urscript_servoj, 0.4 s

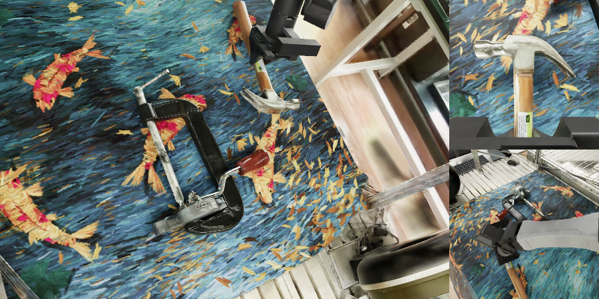R joints 33 128 99 -42 16 44, 411 246 38, 42 -6 -91, -23 -97 -4, 27. Camera 804 -371 766, -23 50 -84, 39 83 38
servoj([0.5755, 2.2356, 1.7355, -0.7324, 0.2795, 0.7663])
rq_move(162)

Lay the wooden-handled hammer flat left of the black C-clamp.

servoj([0.5822, 2.2650, 1.7007, -0.7323, 0.2990, 0.7674])
rq_move(255)
